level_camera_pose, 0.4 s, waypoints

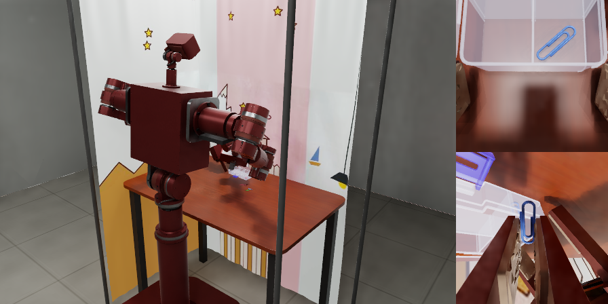R 21 808 1980, -11 78 62, -97 -23 11, 6. L 13 840 2050, 39 85 -36, -71 3 -71, 64. Camera 861, 0 34 94, 100 0 0
R505702745489578562403477511006 L503710763539585464429503429064

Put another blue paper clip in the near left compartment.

R506703753486574566401493487003 L503710762539585464429503429051
